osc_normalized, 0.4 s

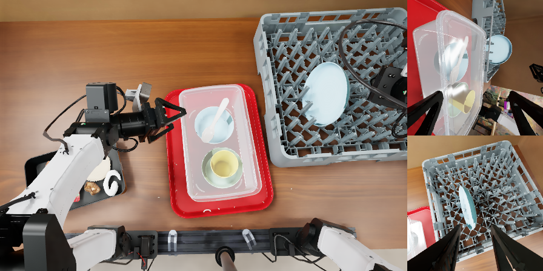R 320 -346 319, 61 -17 -77, -28 -96 0, 42. L 305 96 170, 26 -86 -44, 9 -43 90, 89. Camera 65 29 789, 30 -1 -95, -2 -100 0

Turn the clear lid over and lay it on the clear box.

[0.000, 0.000, 0.000, 0.000, 0.000, 0.000, 0.10, -0.037, 0.242, 0.281, 0.017, 0.023, 0.005, -0.91]
